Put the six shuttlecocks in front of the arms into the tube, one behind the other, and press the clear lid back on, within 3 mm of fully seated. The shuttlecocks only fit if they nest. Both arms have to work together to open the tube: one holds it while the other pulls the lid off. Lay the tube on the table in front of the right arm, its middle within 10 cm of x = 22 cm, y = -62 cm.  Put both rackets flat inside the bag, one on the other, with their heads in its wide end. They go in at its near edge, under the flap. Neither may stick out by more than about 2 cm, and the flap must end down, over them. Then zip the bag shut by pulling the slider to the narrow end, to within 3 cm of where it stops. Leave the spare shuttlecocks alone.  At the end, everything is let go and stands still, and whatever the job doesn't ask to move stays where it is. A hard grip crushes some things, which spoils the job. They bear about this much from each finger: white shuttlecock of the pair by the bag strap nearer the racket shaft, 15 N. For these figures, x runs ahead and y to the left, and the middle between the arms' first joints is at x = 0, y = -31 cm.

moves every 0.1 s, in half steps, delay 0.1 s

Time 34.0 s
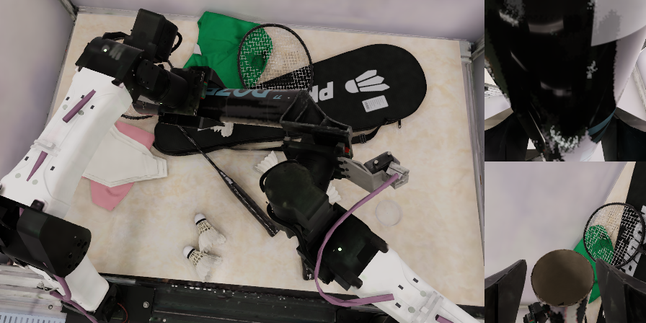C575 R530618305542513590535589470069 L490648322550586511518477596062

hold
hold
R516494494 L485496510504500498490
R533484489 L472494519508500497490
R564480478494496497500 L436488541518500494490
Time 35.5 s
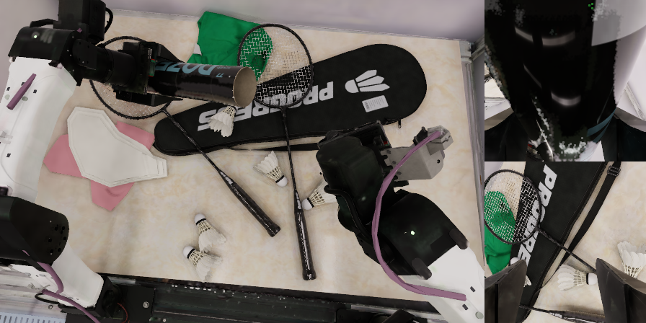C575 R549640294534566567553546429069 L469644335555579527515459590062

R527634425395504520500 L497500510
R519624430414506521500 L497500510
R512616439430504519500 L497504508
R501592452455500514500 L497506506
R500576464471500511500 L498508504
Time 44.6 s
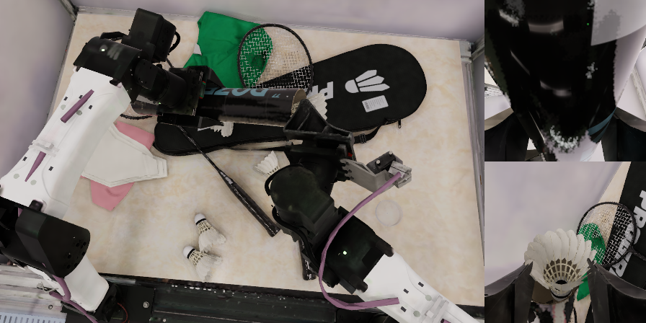C575 R531620304539515591540586469050 L490648322550586512517477596062

R495486509505504508520
R495488509505504506515
R495490507505502506500
R494494505
R496498502
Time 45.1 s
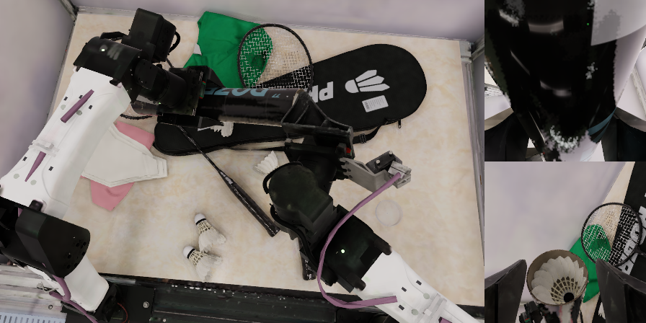C575 R530619305540514590537588470069 L490648322550586512517477596062

hold
hold
hold
hold
hold
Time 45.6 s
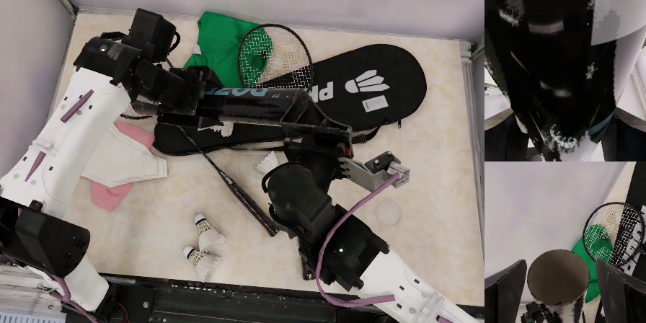C575 R530618305540513590536588471069 L490648322550586512517477596062

hold
hold
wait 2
R520490494 L483498510506500499490
R537482488498500498500 L466496519510502497490
R559476482491494491500 L431490539520504494490
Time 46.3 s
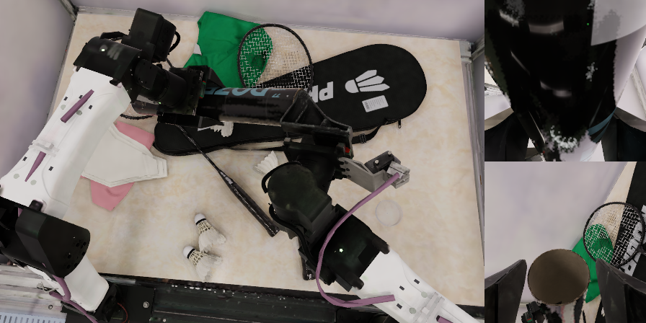C575 R530618305540513591536589471069 L490648322550586512517476596062

R578476474484488481500 L397484556525506491490
R560506478468476463500 L368480569533508489490
R532544483454464446500 L360478572537510488490
R491586493439450430500 L368474571541516486490
R472606497432442420500 L377472572543518486490
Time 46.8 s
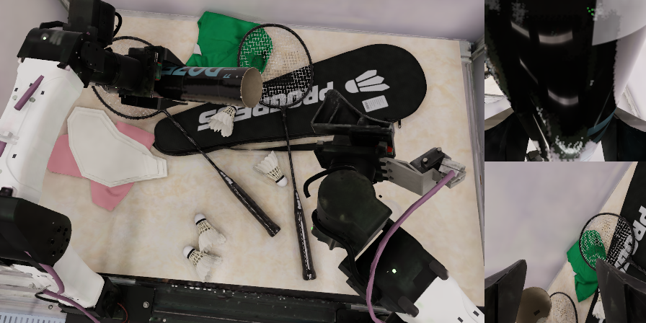C575 R539612302535516592546583468069 L468645334555580525513462592062

R466602499430438421500 L392472565541520488490
R465604495430434422500 L403474554539520488490
R465604493430430424500 L431476537531518491490
R469606489430428426500 L454480521523516492490
R468604485431424430500 L480486504513514493490
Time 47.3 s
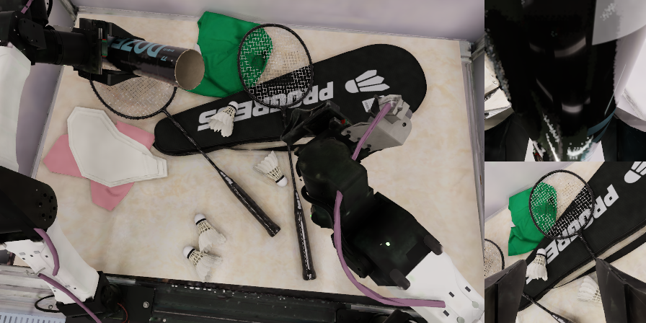C575 R532626303515540590585542467069 L446641348561569539514442581062

R470604483431422434500 L495488494508512495490
R472604479432418440500 L501492490504508496490
R474602476432416446500 L499494490502506498490
R473600474431412455500 L499494492
R471598475432410461500 L497496492
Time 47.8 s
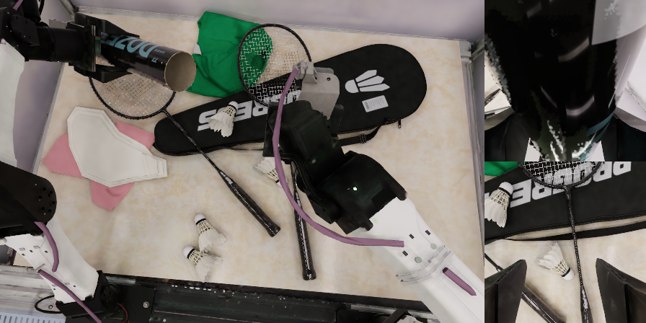C575 R524643304498569572600501501069 L445640349563567539517439577062

R471596473433408468500 L497496494
R473596469431406475500 L496496496
R479602466438418482500 L496498498
R487606465446428487500 L498498500
R498594464461450494500
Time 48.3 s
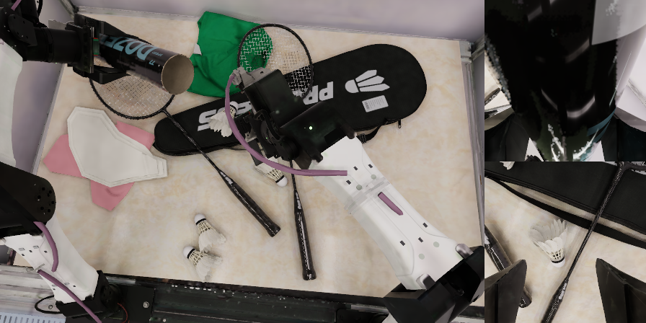C575 R516660304486591540587492549069 L445640348565566538517439577062

R503574472474468499500
R506540483486482503500
R509522489490490503500
R507514493492494505500
R508510495492498505500
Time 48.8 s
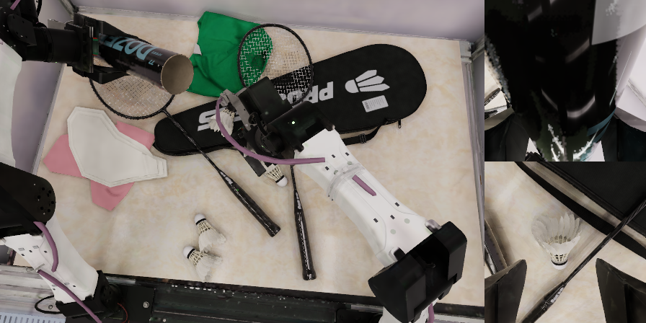C575 R516670301484595526577496563069 L445639348565566538517439577062

R508510495492498505500
R508510495494498505500
R508510495494498503500
R505508493
R500500496
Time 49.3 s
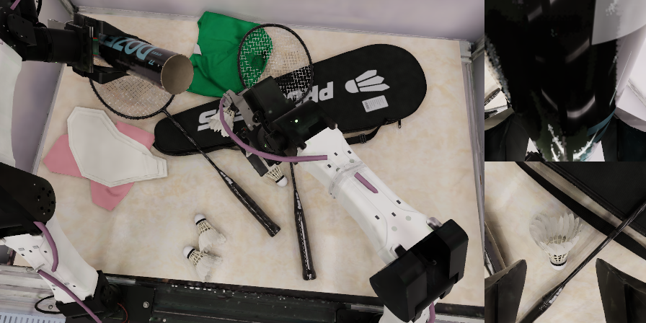C575 R517671301482596524577498564069 L445639348565566538517439577062

hold
hold
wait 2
R500514498
R500528498
R498552498
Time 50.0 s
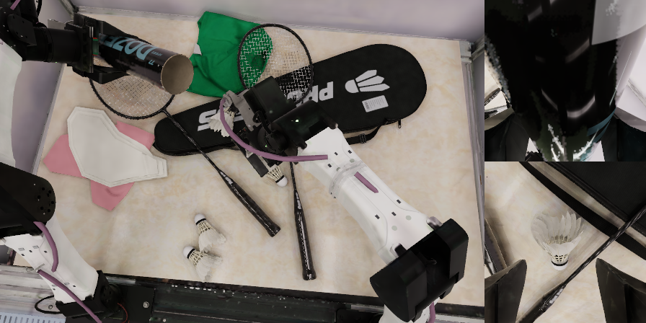C575 R516672301481596523576499564069 L445639348565566538517439577062

R494564501502504500500
R491558507
R489548511504504504500
R489534515506504503500
R491528513504504504500
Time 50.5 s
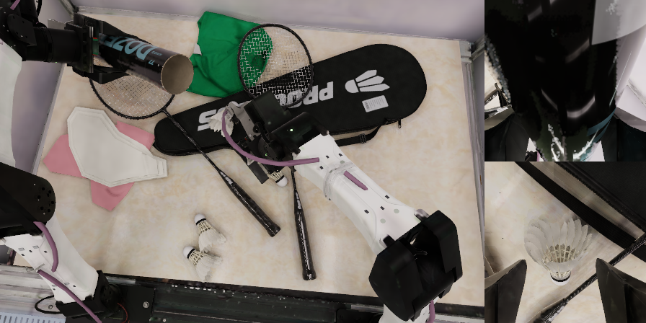C575 R517682299483596521576500564069 L445639348565566538517439577062

R493520511
R493514509
R495510507502504500495
R496510502500504500495
R498510502500504500495
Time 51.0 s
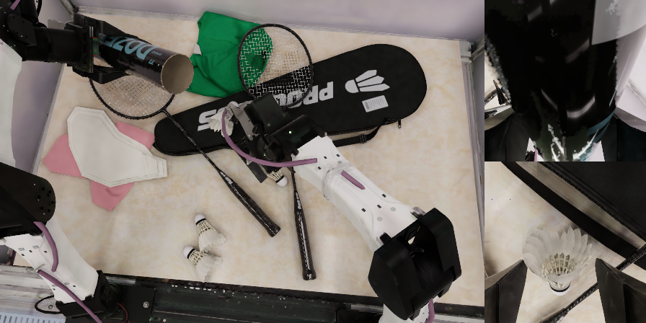C575 R517684300481596523576499564068 L445639348565566538517439577062

R498510502500504500495
R498510502500504498495
R500508502500502498495
R500504502500502498495
R500498502502500500495
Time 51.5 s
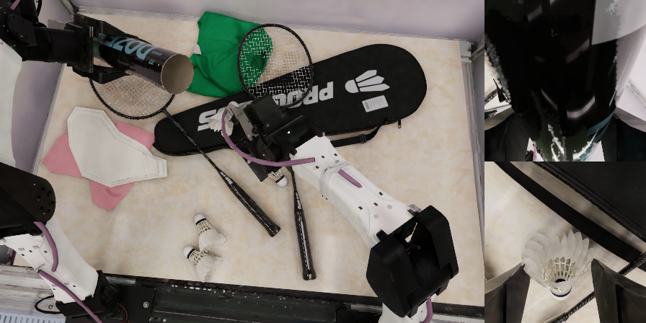C575 R516686300482596522577500564059 L445639348565566538517439577062

R498494502502500500495
R498494502502500500495
R500494500502500500495
R500494500502500500495
R500494500502500500495
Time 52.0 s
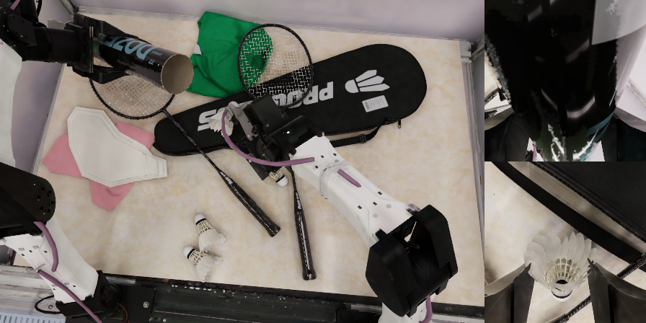C575 R516686300482596522578500563050 L445639348565566538517439577062

R498494500500500500495
R498494500500500500495
R498494500500500500508
R498494500
R498496500
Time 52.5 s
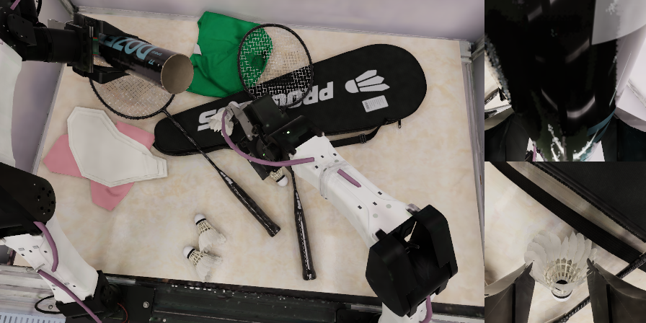C575 R517686300482596523578499563049 L445639348565566538517439577062

R498496500
R498496500
R498496500
hold
hold
hold
